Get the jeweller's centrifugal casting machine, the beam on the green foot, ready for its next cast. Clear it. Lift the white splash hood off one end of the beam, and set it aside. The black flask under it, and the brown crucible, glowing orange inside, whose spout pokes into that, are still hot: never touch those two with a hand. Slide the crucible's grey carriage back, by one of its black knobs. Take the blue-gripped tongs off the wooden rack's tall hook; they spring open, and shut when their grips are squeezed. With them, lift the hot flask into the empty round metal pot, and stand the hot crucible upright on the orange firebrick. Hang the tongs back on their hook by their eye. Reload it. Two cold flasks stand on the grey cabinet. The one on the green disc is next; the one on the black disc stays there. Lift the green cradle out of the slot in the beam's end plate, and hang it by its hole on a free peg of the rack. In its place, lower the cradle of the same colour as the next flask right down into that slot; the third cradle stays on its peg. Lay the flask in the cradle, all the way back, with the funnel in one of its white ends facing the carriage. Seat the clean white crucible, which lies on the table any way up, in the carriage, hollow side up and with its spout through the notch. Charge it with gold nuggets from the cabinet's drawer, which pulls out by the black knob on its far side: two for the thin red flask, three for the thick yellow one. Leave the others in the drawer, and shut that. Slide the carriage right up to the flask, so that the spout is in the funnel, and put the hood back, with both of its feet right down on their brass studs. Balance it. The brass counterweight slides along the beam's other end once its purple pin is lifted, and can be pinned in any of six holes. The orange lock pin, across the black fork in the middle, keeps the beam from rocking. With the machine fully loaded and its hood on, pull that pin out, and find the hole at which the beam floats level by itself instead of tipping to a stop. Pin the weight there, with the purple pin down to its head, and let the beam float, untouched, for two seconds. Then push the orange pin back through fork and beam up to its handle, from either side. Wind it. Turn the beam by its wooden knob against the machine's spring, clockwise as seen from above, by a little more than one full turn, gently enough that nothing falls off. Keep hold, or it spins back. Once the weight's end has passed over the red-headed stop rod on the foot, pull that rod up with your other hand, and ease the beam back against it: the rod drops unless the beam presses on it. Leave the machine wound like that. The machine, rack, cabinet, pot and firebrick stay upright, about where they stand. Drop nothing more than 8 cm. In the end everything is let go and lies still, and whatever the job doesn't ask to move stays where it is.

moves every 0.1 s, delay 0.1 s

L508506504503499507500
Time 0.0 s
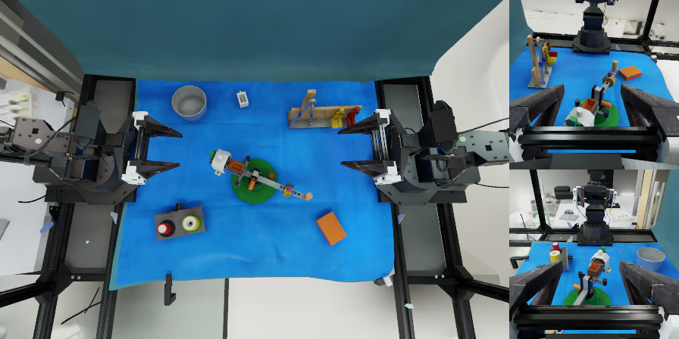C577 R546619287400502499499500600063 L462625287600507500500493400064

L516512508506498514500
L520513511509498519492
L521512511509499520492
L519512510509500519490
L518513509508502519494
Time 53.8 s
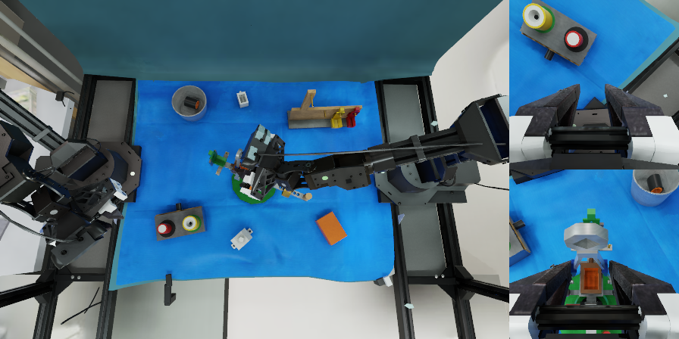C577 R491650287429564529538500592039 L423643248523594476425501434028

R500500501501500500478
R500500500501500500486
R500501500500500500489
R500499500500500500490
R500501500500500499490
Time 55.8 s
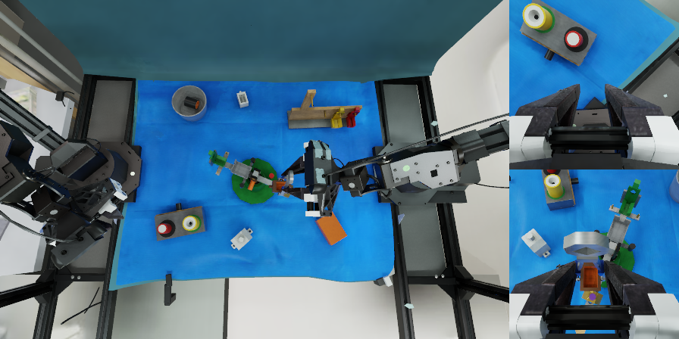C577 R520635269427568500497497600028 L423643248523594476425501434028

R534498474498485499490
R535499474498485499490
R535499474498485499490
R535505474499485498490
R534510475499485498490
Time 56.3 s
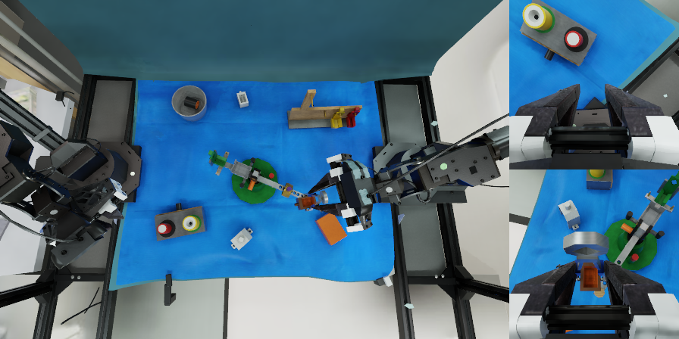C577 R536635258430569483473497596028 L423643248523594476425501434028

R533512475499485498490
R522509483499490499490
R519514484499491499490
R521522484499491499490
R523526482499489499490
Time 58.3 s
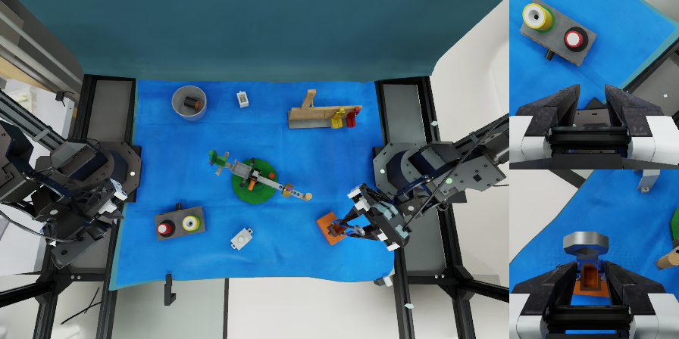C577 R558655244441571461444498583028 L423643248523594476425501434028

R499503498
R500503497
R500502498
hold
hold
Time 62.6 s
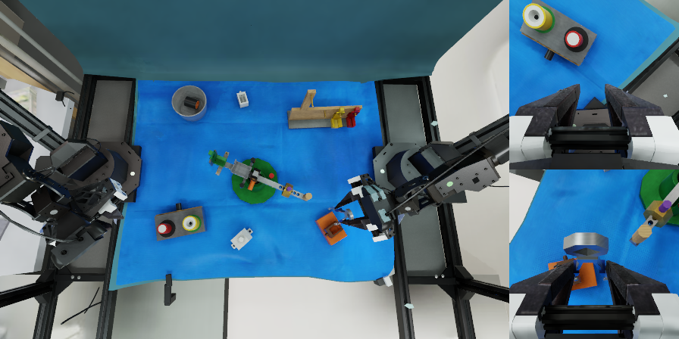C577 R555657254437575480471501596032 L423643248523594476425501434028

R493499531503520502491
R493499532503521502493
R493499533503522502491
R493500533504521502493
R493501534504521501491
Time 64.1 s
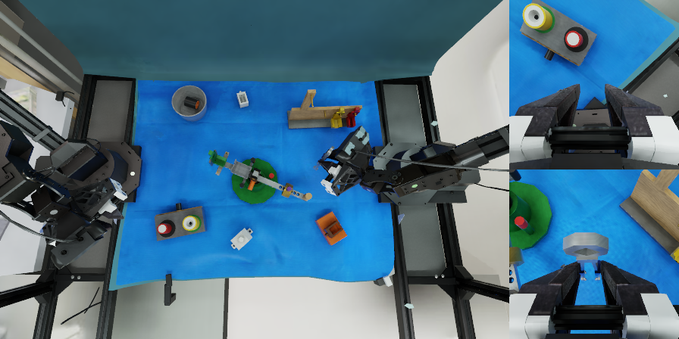C577 R547662296452572550569497572020 L423643248523594476425501434028

R492503532503522502490
R492503532503522502490
R492503532503522502490
R492503532503522502490
R492503532503522502490
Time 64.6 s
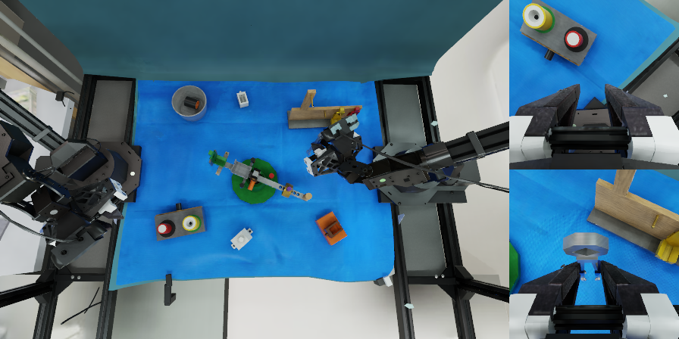C577 R545665308468571563588497547020 L423643248523594476425501434028

R493502530503521502490
R494502526502518502490
R495501522502515502490
R496498514502509501490
R497497512502507501490
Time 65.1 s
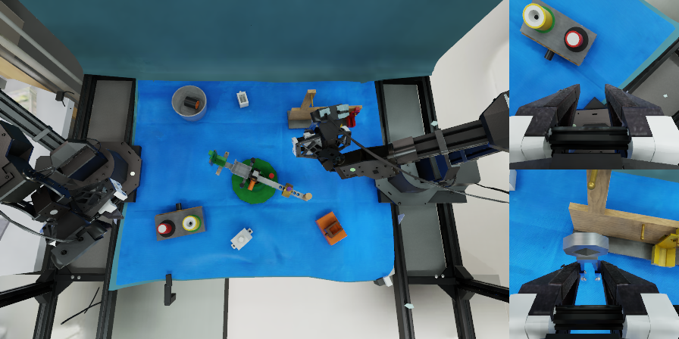C577 R543668319487569571598497521020 L423643248523594476425501434028

R497497511502507501490
R497497512502508502490
R497497511502508502490
R498497511501507501490
R497497511501507501490
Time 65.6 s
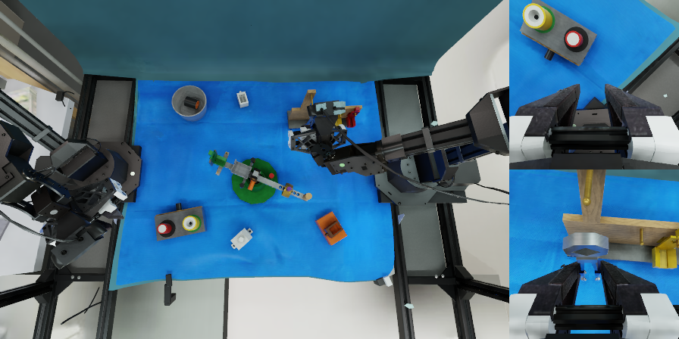C577 R542669322493569572599498511020 L423643248523594476425501434028

R498497510502506501490
R498496507502504501490
R498495504
R498494503
R498494503
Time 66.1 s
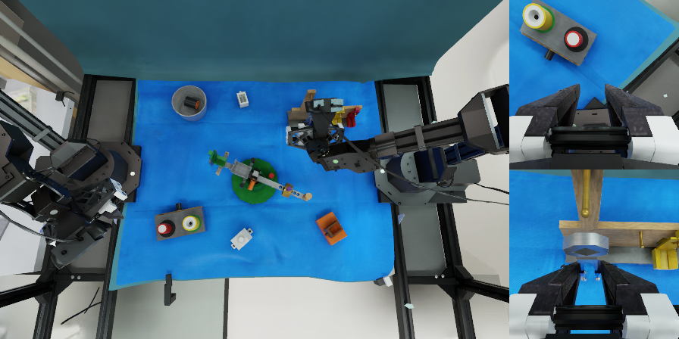C577 R542670324497569573600498506020 L423643248523594476425501434028

R498494503
R499495502
R500497502
R499497501
R500498500
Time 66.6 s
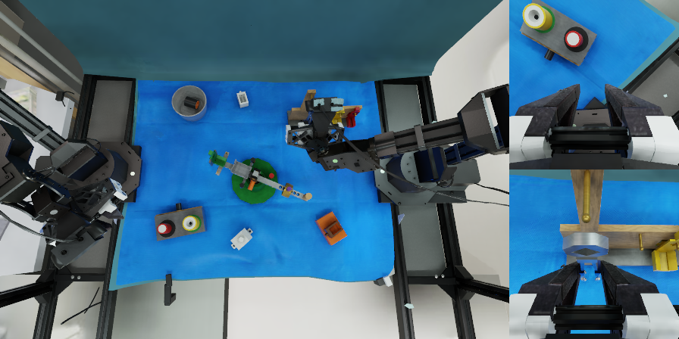C577 R541669325497568574600498506020 L423643248523594476425501434028

R499498500
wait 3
R500499504
R499500507
R500500510
R499500510
R499501506
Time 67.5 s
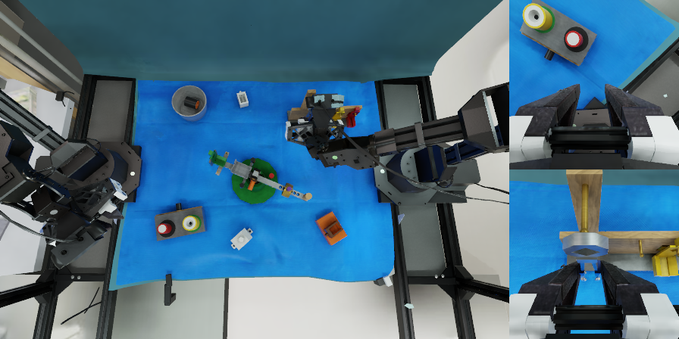C577 R541668327497567574600499505020 L423643248523594476425501434028

R499501505
R499502505
R499501506
R498501506
R499502507499500499490
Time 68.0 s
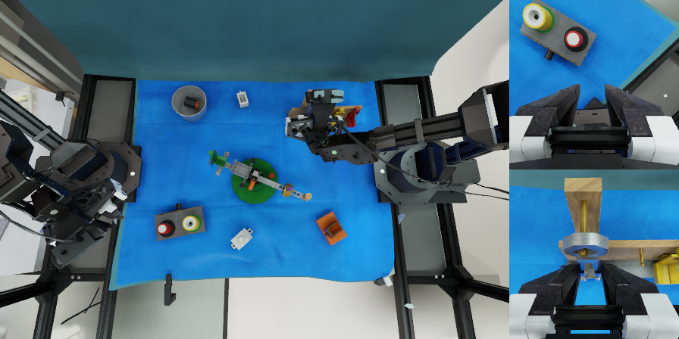C577 R541668330497567574600500504020 L423643248523594476425501434028

R498502505
R499502503
R500503500
R500504499
R500504499
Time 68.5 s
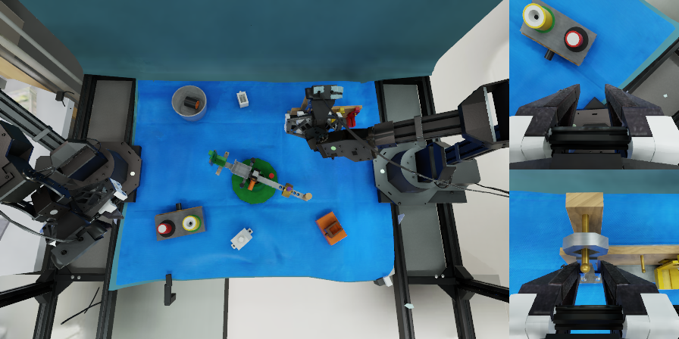C577 R541668332497568574600500504020 L423643248523594476425501434028

R501504499
R500504499
R500503499
hold
hold
hold
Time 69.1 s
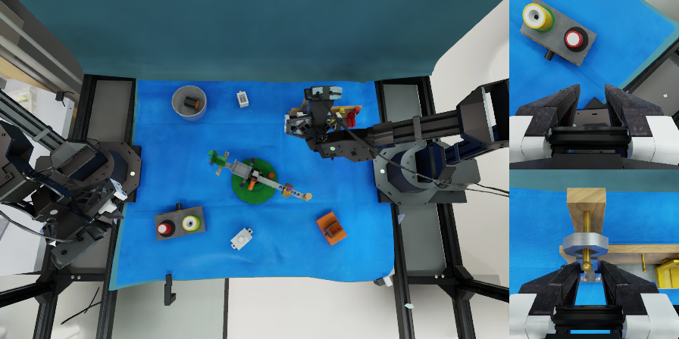C577 R541669332497568573600499505020 L423643248523594476425501434028

R500502501
R500503501
R500502501
hold
R501500501500500500539
R501500501500500500539
R501500501500500501527
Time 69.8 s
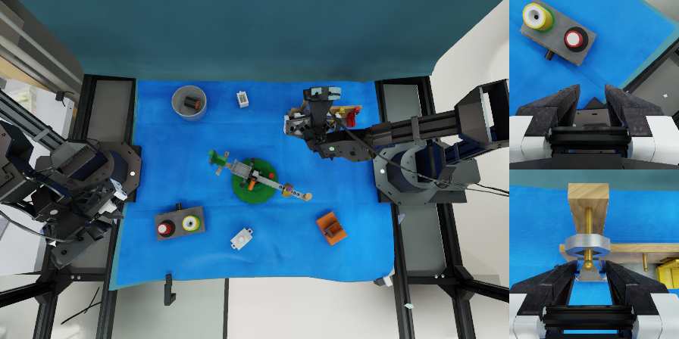C577 R541670332497568573600499505041 L423643248523594476425501434028

R502500501500500500507
hold
hold
R502500501
R502495486
R502490472
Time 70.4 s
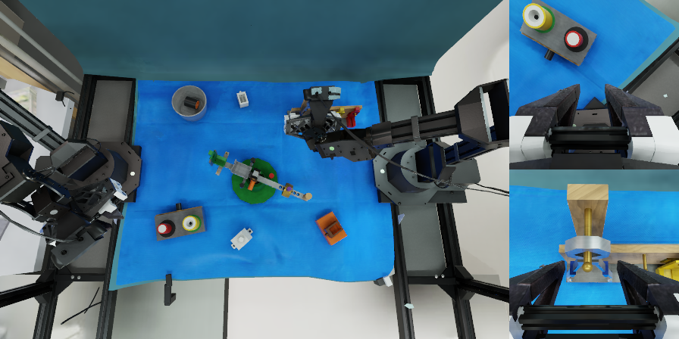C577 R541670332498568573600498505057 L423643248523594476425501434028

R501489468
R493486466500496502500
R486483466500494502500
R485483470500494502500
R474480477501490503495
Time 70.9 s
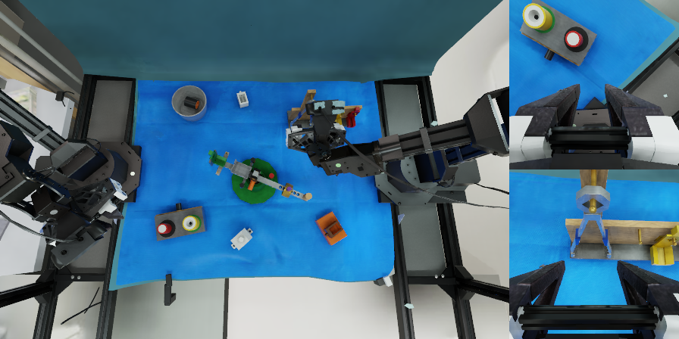C577 R540665318495568573600498509057 L423643248523594476425501434028

R466479484501486503495
R465480487501486503500
R463480487501485503495
R460478486502484503500
R463480487502485503500
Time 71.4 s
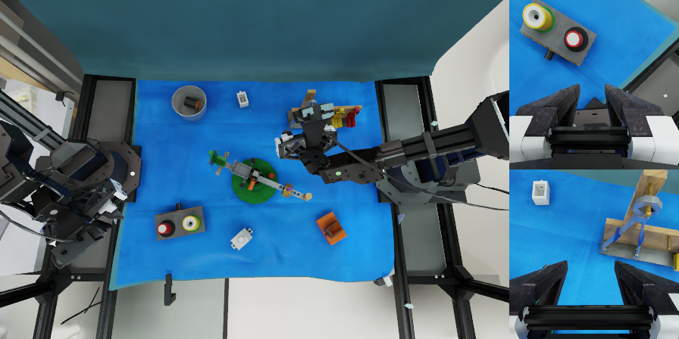C577 R527657314479566572596499529050 L423643248523594476425501434028

R463482486501484503500
R461481485501483503500
R463482486501485503500
R462481486501485503492
R460480484502484503492
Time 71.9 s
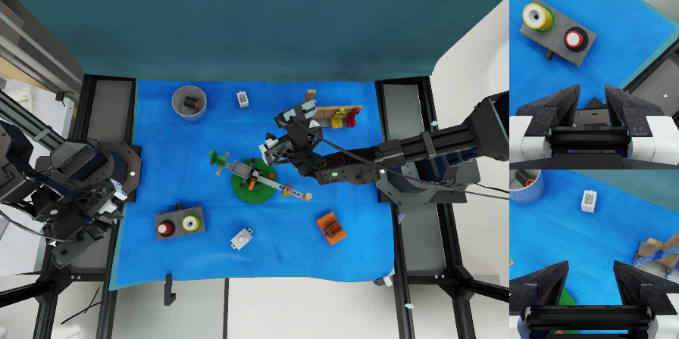C577 R514651310464564567588500547048 L423643248523594476425501434028

R464481486501485503495
R463481486501485503495
R460480486501484503500
R464481487501486503500
R463483487501485503495
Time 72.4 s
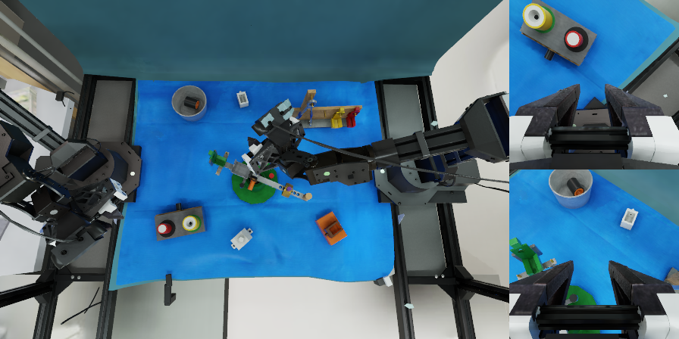C577 R500644305448562559575500566038 L423643248523594476425501434028

R459486487500483503500
R465489490500486504500
R464494489500487504500
R463499488500486504500
R465501487500486504500
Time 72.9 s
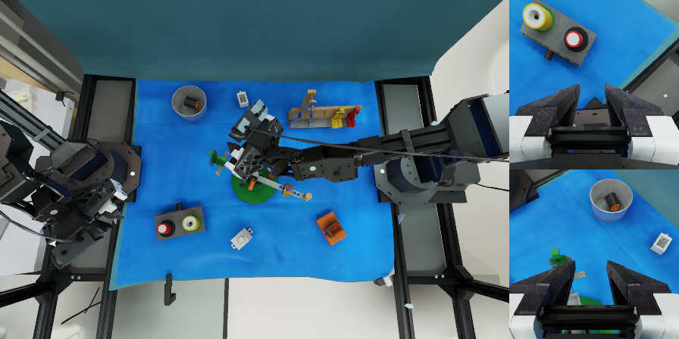C577 R484643300434560545556499583034 L423643248523594476425501434028

R471503489500488504492
R476503492500491503492
R479502494500492503495
R482499494500494503500
R485499494500495503500
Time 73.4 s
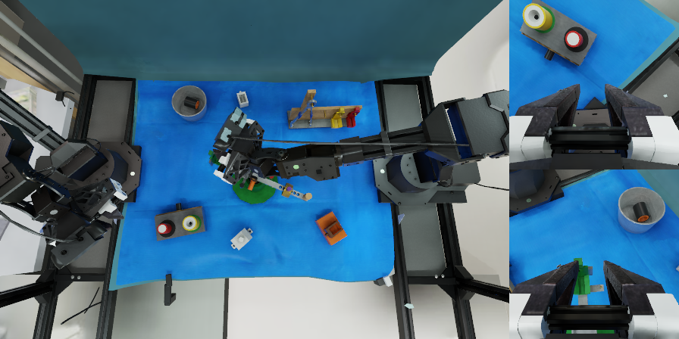C577 R476647297428559537546499589027 L423643248523594476425501434028

R487497495500495503500
R487495495500496503500
R488495496500496503500
R488496496500496503500
R489494496499496503500
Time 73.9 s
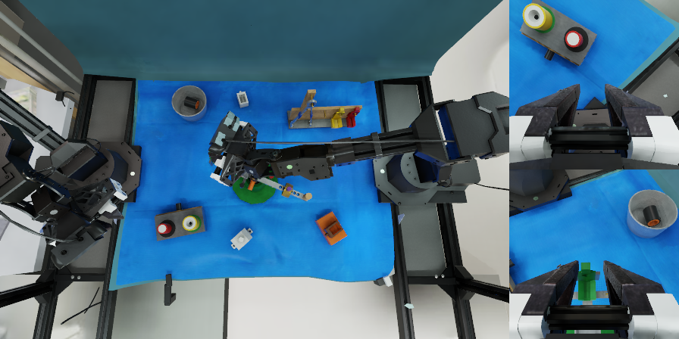C577 R473650296426558533540499592027 L423643248523594476425501434028

R491493496499498503500
R493492497499499503500
R494491497499499503500
R494491497499499503500
R494490497499499503500
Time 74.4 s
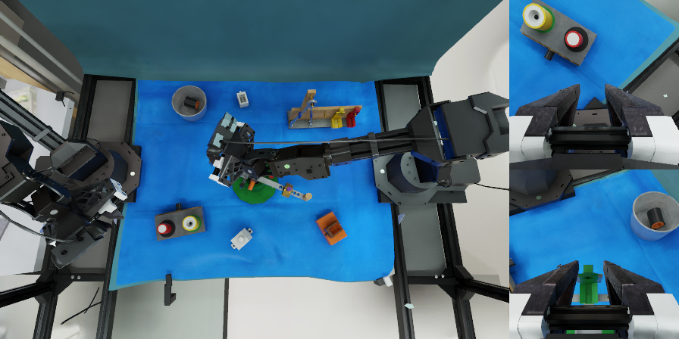C577 R472651296425558532539499592027 L423643248523594476425501434028

R495490498499500503500
R496492498
R498495498
R499498498
R499499498
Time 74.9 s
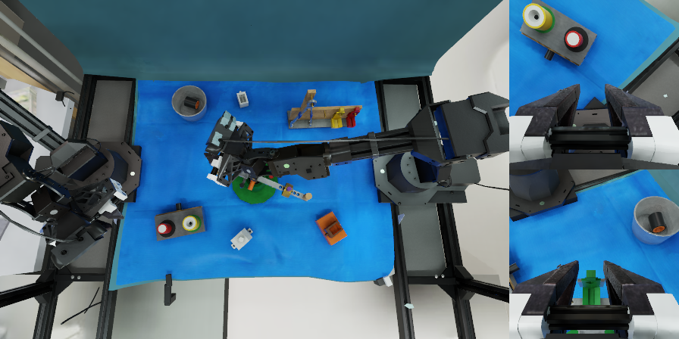C577 R471649295424557532539500592027 L423643248523594476425501434028

hold
R499505500
R499511501499499499500
R500515501
R501515501
